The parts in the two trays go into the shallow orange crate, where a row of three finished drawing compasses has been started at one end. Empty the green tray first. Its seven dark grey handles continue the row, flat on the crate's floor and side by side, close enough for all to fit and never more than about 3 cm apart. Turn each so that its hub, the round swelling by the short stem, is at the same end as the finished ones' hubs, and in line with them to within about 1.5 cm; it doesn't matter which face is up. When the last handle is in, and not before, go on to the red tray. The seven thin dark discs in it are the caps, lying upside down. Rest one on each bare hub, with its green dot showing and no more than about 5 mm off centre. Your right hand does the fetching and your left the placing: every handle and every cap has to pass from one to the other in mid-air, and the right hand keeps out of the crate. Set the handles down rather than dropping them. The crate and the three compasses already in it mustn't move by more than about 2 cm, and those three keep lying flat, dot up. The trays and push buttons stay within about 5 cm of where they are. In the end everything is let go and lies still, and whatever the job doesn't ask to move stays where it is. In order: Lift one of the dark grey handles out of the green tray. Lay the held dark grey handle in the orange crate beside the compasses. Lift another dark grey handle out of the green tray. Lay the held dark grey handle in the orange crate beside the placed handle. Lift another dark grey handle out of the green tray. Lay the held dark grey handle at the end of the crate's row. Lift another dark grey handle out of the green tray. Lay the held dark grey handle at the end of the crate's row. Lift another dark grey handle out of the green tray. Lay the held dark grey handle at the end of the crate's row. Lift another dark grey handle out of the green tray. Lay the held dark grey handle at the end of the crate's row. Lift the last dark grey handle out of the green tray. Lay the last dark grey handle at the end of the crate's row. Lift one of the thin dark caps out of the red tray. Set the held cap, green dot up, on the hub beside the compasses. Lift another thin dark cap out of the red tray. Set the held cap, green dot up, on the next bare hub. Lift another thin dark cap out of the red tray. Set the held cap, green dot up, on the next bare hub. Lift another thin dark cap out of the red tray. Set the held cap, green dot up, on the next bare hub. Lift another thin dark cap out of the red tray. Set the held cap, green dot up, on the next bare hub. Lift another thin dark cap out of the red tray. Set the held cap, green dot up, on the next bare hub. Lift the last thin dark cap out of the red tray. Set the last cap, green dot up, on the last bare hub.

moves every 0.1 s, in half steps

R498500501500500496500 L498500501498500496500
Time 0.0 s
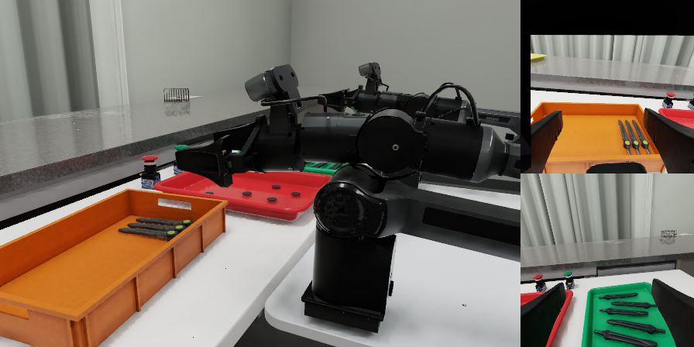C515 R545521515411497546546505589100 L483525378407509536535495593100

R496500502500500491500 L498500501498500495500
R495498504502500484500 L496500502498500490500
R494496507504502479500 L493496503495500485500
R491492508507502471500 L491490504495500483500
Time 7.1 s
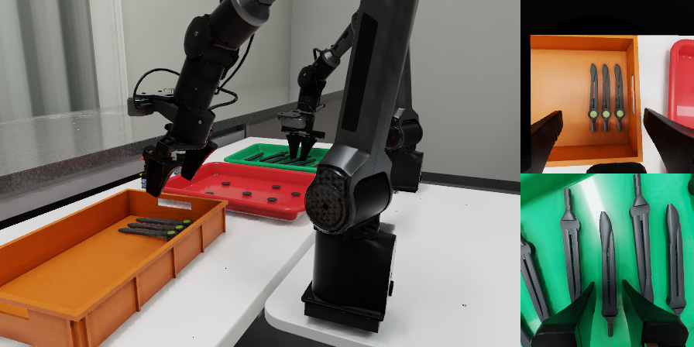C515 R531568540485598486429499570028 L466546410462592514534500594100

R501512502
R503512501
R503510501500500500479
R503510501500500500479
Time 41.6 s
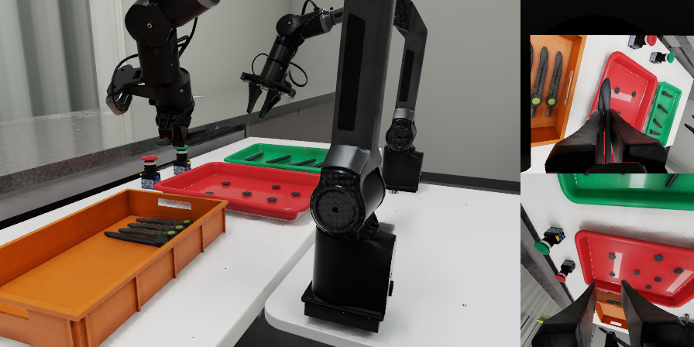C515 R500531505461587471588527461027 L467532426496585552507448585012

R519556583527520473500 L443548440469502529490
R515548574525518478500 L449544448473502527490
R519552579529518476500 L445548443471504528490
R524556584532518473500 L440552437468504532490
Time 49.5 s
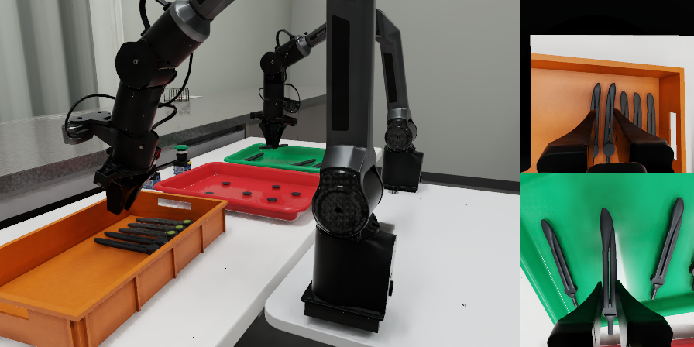C515 R512555534496600505581507442012 L448552402467592519527490596020

R473390448476484539504 L550436554530486465500
R471404439474484540500 L556450563531488462512
R468412433473484543490 L563456569532490460512
R469422429473484543490 L565462574532490460506
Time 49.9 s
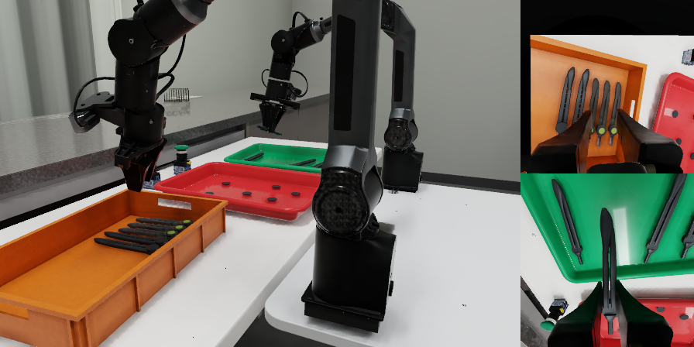C515 R509543526478597492583515447012 L455545410482593531516472595031

R473430422473484543504 L568464580532490458500
R472436416471484543500 L569466583533492455500
R471438414471484543490 L570468585532492453500
R467436414473486547490 L571470587531492451500
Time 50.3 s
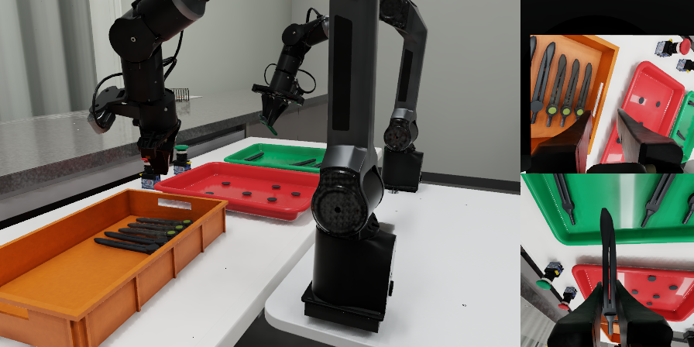C515 R508538513464590475585521451012 L462541421497590544504457590031

R463436416472488550504 L572468589532492449500
R463432416472488550500 L572464591532492449500
R462428414470488550490 L574462590534494448500
R465424415470488550490 L574456590533494446500
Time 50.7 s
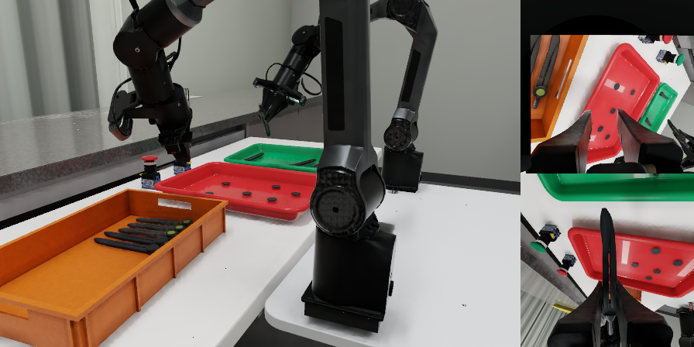C515 R505532501449577461583531453012 L469538432511582556488446583031

R466422412470488550504 L574452590533494446500
R468420412469488549500 L572446591535494445500
R470416411467488549490 L572442591535496445500
R471414410465488550490 L572438591537496445500
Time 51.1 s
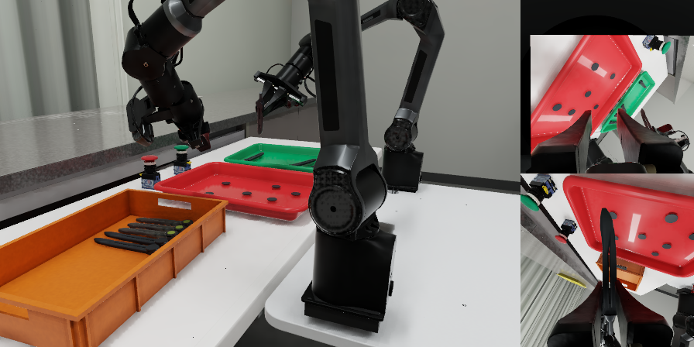C515 R503526489439560448579540454012 L476535444523571567470440574031

R472410412465486550504 L572432589537496445500
R472408412465488550500 L571426587538496442500
R474408415465488550490 L569424583538498442500
R479420437471492539490 L558434562532500453500
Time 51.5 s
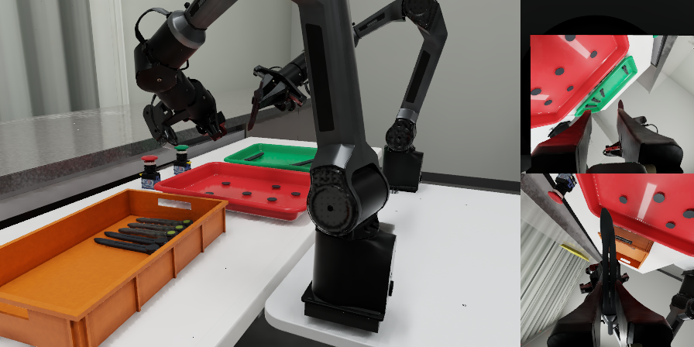C515 R501520477434541437574549454012 L482530456532556577453439564031

R479424448474494535504 L552432554530502459500
R481426456474494531500 L550432548529502461500
R483428455474494531490 L551432547529504461500
R485432461475494528490 L548434540528504464500
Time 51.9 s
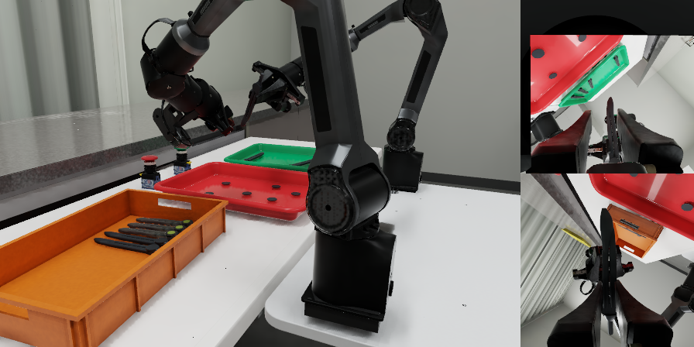C515 R499516471432531433571553453012 L485528462535547581444440558031

R488440473479496522504 L546434535527506466500
R490446482481496517500 L543434529525506467500
R490450487482498514490 L544436525524506470500
R490450487482498514490 L543436523524508470500
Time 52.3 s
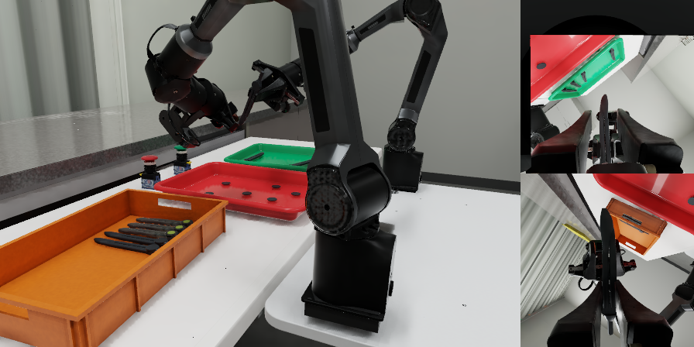C515 R499516470432529433569554453012 L487526466536541584439442554031

R492450486482496514504 L540436522525508472500
R492450486482496514500 L539438520525508472500
R493454488484496514490 L538436518526508474500
R494460492487498510490 L536438513523508477500
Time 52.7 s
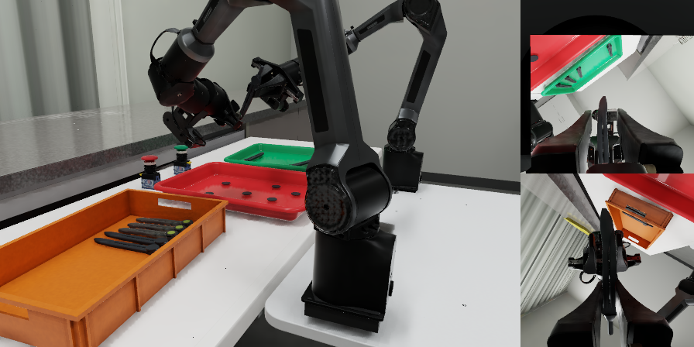C515 R498512468432523431568555451012 L488525468536537586435444552031

R494472496492500508504 L536442508522510480500
R497484499 L535444504520510480500
R499492498498500501490 L535444504520510480500
L533444505520510480500
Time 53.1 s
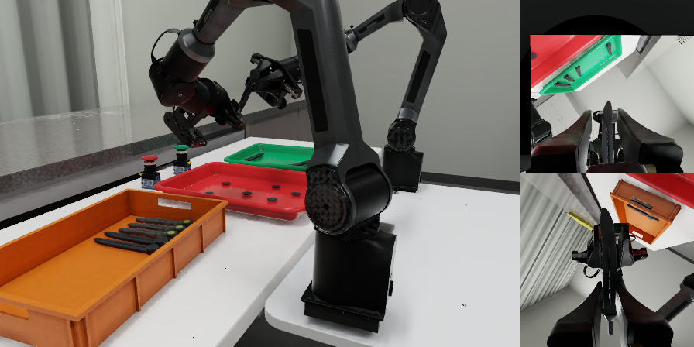C515 R498510468431520430567555450012 L488524469536536586435444551031

L533444505520510480500
L530450504519510483500
L524460500514508487500
L519472498509508492500
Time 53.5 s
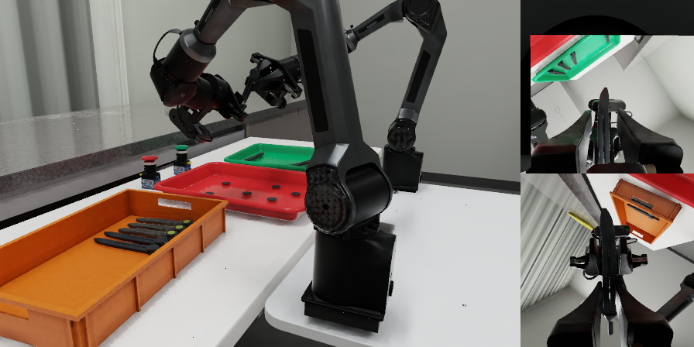C515 R498510468431519430567555449012 L491520470540528587432445549031

L514482496507506495500
L507488497
L504494498
hold
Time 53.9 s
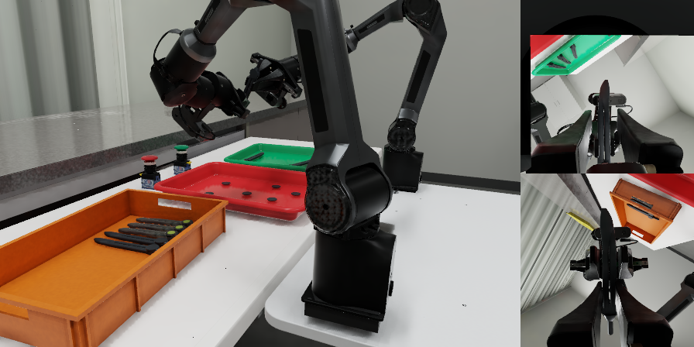C515 R498510468431519430567554449012 L492518470543525587432446549031

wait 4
L502500505
L507498510
L510498513
L509500516
